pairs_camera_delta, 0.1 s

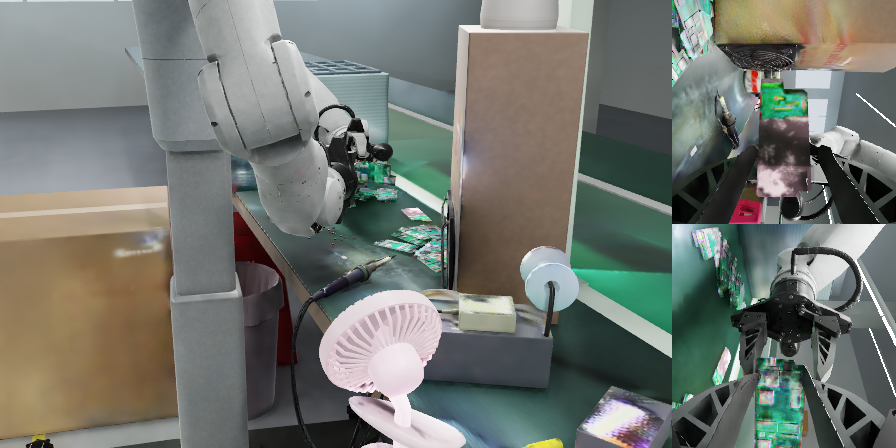R 30 -96 1299, 31 -23 92, 3 -97 -25, 38. L 50 -99 1311, 12 35 -93, 2 -94 -35, 53. Camera 450, 0 -95 -31

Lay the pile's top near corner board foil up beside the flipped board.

R: rotation rx=+0.0 ry=+0.1 rz=+0.0 grip=-10 | L: position x=+1 y=+0 z=-1 rotation rx=-0.4 ry=+0.2 rz=-0.5 grip=-23
